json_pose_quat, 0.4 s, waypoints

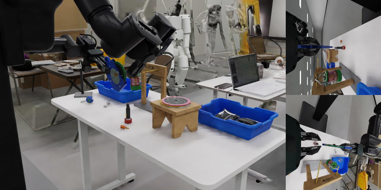R 365 -84 247, -7 65 -75, 99 16 4, 23. L 365 87 240, 2 -91 -41, 100 2 0, 12. Camera -436 -1059 540, 64 71 -30, 75 -67 -1
{"right": {"position": [0.365, -0.084, 0.247], "rotation": [0.254, -0.602, -0.717, -0.242], "gripper": 0.023}, "left": {"position": [0.365, 0.087, 0.240], "rotation": [0.388, 0.588, 0.599, -0.382], "gripper": 0.012}}

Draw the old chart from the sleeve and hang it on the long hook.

{"right": {"position": [0.367, -0.040, 0.289], "rotation": [0.291, -0.637, -0.653, -0.290], "gripper": 0.022}, "left": {"rotation": [0.388, 0.587, 0.599, -0.382], "gripper": 0.000}}
